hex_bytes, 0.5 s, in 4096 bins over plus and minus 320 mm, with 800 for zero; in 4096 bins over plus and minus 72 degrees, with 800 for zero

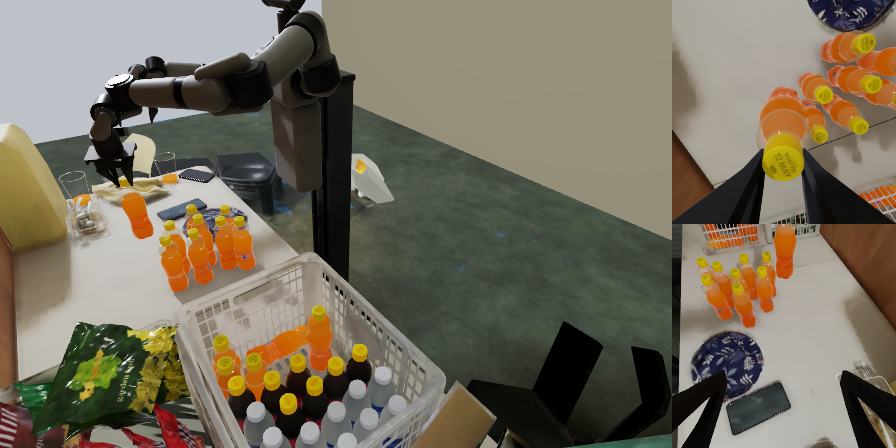R -647 419 1201, 27 56 -78, -94 0 -33, 89. L -529 449 845, -2 99 15, 97 -1 23, 27. Base. Camera 772, 0 56 83, 100 0 0

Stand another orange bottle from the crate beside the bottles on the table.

80080080080080080002B7CE7F299E80B8007F8FFF800800800
